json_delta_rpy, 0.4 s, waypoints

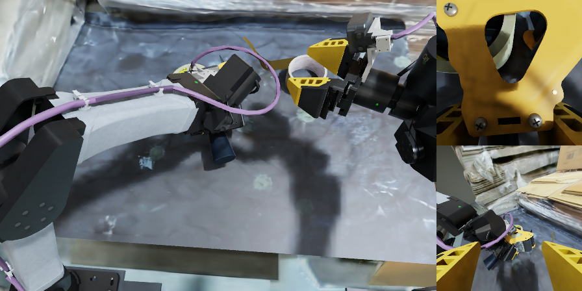R 354 -100 235, 42 90 -9, 88 -43 -23, 81. L 366 54 35, 45 2 -89, 24 -97 10, 60. Camera 27 -7 663, 40 8 -92, 7 -100 -5

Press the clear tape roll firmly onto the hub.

{"left": {"position": {"x": 9.1, "y": 33.2, "z": -10.6}, "rotation": {"roll": 8.1, "pitch": -2.8, "yaw": 3.7}, "grip": 0.23}}
